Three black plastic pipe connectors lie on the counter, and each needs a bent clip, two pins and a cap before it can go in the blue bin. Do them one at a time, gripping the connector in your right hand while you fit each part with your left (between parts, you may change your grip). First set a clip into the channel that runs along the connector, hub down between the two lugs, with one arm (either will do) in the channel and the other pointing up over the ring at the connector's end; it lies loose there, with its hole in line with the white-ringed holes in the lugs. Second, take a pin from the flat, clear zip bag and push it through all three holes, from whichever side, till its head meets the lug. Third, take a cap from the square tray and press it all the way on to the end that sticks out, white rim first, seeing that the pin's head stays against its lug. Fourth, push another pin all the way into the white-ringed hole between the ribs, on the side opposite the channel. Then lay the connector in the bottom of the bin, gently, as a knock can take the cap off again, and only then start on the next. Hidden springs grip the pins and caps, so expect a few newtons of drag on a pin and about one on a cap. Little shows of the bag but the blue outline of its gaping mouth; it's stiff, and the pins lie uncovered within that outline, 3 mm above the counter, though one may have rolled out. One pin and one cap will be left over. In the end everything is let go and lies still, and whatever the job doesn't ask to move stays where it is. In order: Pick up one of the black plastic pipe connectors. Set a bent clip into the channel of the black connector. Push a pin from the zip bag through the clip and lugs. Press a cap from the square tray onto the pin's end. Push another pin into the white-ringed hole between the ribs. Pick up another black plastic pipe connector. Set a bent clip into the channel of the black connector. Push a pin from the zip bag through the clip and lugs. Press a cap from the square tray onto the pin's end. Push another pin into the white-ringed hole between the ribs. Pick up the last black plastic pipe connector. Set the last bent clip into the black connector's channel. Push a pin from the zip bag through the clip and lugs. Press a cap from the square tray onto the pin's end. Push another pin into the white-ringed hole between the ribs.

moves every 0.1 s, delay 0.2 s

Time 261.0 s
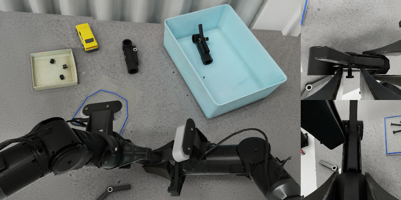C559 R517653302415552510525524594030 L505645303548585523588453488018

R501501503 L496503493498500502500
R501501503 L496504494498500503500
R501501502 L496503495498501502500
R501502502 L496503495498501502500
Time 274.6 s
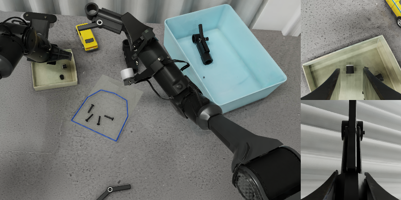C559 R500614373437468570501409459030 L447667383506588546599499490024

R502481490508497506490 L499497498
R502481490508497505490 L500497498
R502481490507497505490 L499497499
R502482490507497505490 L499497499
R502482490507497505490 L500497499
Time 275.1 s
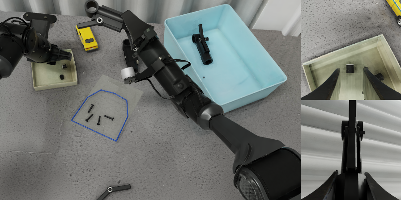C559 R500612372437466570502409458030 L447667383506589546599499490024

R502482490507498505490 L499502500
R502482491507498505490 L499507501
R502482490507498505490 L499513502
R502482491507498505490 L499518505
R502482491507498505490 L499519506
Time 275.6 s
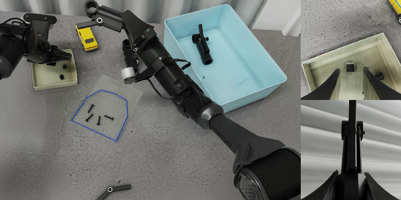C559 R500612372436466569502409458030 L446668382506589546599499490024

R502482491507498505490 L499520506
R502483491507498505490 L499517504
R502483491507498505490 L499513504
R502484491507498505490 L499508503
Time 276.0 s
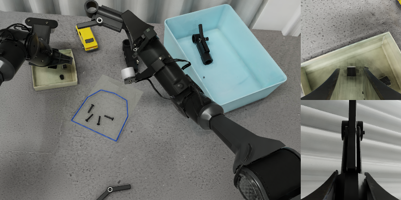C559 R500612372436466569502410457030 L446673383506588546599499490024

R502485492506498505490 L500506502
R502485492506498504490 L499504502
R502486493506498504490 L499504502
R502486493505498504490 L500504501
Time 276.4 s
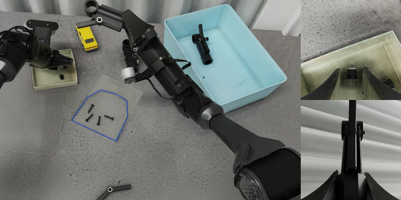C559 R500611371436465568503410456030 L446675384506588546599499490024

R502486493505498504490 L500504501
R502487493505498504490 L500504501
R502487493505498504490 L500504501
R502487493505498504490 L500504501
R502487493505498504490 L500504502
R502487493505498504490 L500504502
R501489494505498504490 L500503501
R501493496503499503490 L500502501
R501497498 L500502501
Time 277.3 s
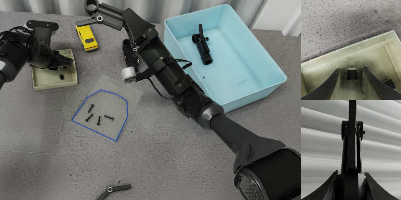C559 R500609370436461567505411454030 L446675384506588546599499490024

L500502501
L500502501
L500502501
L500502501
L500502501
L500502501
L500502501
hold
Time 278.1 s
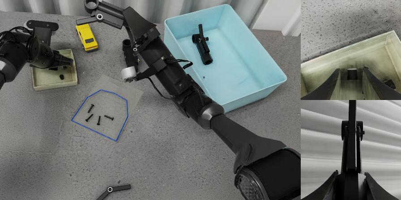C559 R501607370437459565508413452030 L446675384506588546599499490024

hold
hold
hold
hold
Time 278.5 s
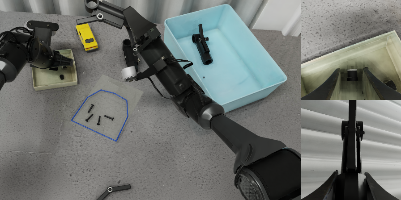C559 R501607370437458566508413452030 L446676384506588546599499490024

L500500500500500500476
L500500500500500500476
L500500500500500500489
L500500500500500500492
L500500500500500501492
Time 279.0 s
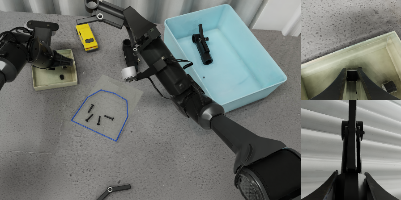C559 R501607370437459566508413452030 L446676384506588546599499490010

L500500500500500501492
hold
hold
hold
hold
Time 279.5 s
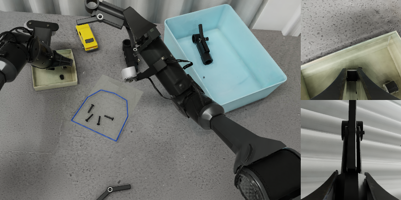C559 R501608370437459566508412452030 L446676384505588547599500489010

L500487500500498498492
L499473500500497497492
L497450498500491491492
L496431494501486486492
L494421489502479477492
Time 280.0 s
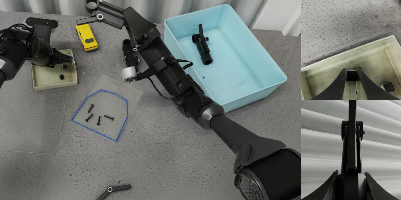C559 R501608370437459566508412452030 L446672385505588547600499491010

L494417485503475470492
L495423483503473466492
L496430482502473464492
L502436481501474463492
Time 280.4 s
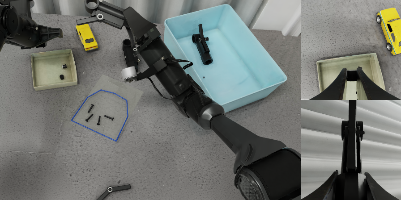C559 R501608370437459566508413452030 L443650383512585551596478514010

L507438481501475462492
L517439480501477460492
L524440480500479459492
L534443479499481458492
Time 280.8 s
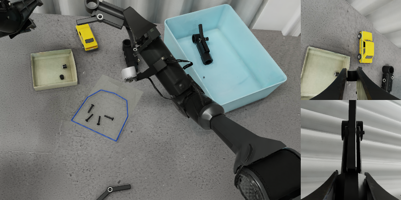C559 R501608370437459566508413452030 L442631379524577559573445541010

L540446479497483457492
L548449478495485456492
L557452477493488455492
L563456475491490454492
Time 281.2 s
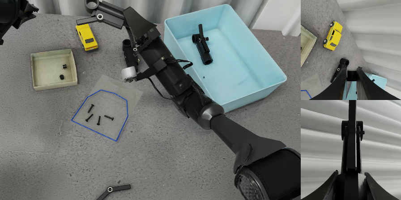C559 R501608370437459566508413452030 L450614373538565566533424555010

L565459474489491454492
L564461472486493454492
L562462471484495454492
L555469473483496457492
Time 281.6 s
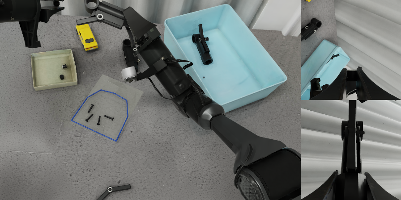C559 R501608370437459566508413452030 L468601366553551568490424564010

L550474476483497460492
L532496492488499472492
L518514507493500482492
L508520514497500490492
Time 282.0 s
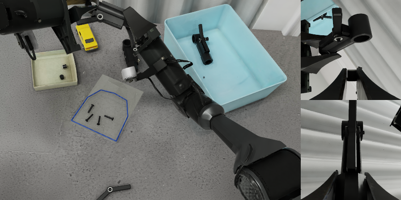C559 R501608370437459566508413452030 L484593358566537565458446573010

L504518515499500493492
L503509511500500494492
L503504508500500495492
L504501506499500495492
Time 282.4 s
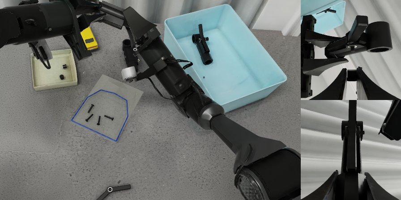C559 R501608370437459566508413452030 L487599359568534564454452575010

L504500505498500495492
L504500505498500495492
L504500504498500495492
L505500504498501495492
L505500504498501495492
L504500504499500495492
L504500504498500495492
L505500505498500495492
L505500504498501495492
L504500504499501495492
L504500504499501495492
L505500504498501495492
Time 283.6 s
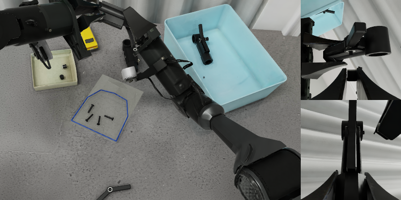C559 R501608370437459566508413452030 L486600360568534565454451574010

L505500504498500495492
L504500504498500495492
L504500504498500495492
L504500505498500495492
L504500504498500495492
L504500504498500495492
L504500504498500495492
L504500504498500495492
L504500504498500495492
L504501504498500496492
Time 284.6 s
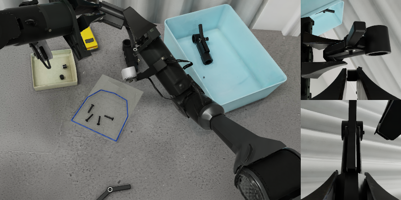C559 R501608370437459566508413452030 L486600360569533565454451574010

L503501503
L501500502
hold
L501498500
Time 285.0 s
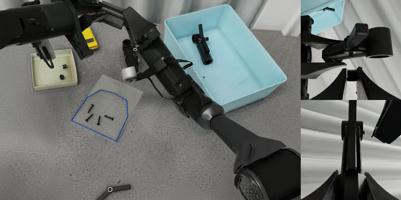C559 R501608370437459566508413452030 L487600361569532564453453575010

L501498500
L501500501
L500502502
L500504503500501498492
L500506504
L500507504
L500506503500501499492
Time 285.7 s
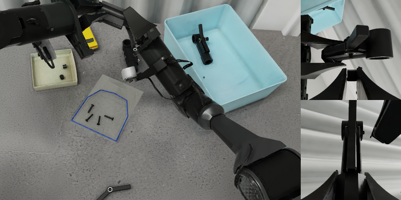C559 R501608370437459566508413452030 L487601361570531564452455575010

L500504501
hold
hold
hold
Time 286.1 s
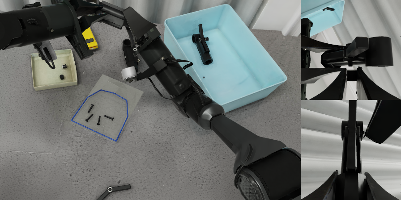C559 R501608370437459566508413452030 L487602362570531564452455575010

hold
hold
L501501500
L500502501
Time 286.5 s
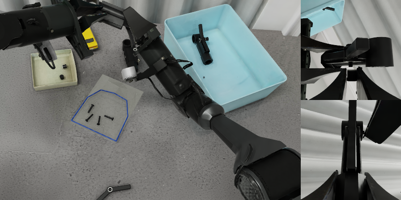C559 R501608370437459566508413452030 L487602362571530564452455575010

L500502501
L500503501
L501503501
L501503501
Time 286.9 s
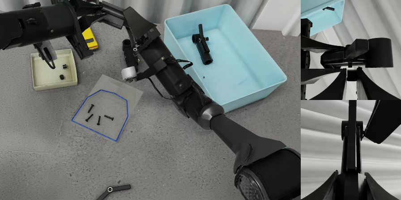C559 R501608370437459566508413452030 L487603363571530564452455575010

L500503501
L500503501
L500503501
L500502501
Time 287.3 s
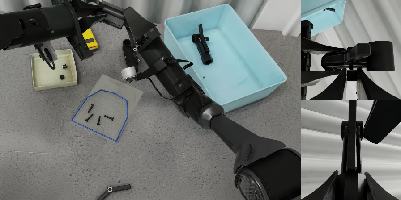C559 R501608370437459566508413452030 L487604363571530563452455575010

L500502501
hold
hold
hold
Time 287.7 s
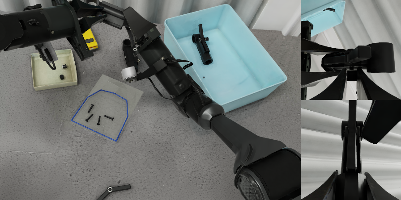C559 R501608370437459566508413452030 L487604363571530564452455575010

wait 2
L500503502
L500505503
L499507504
L499509505
L499510506
L498512507
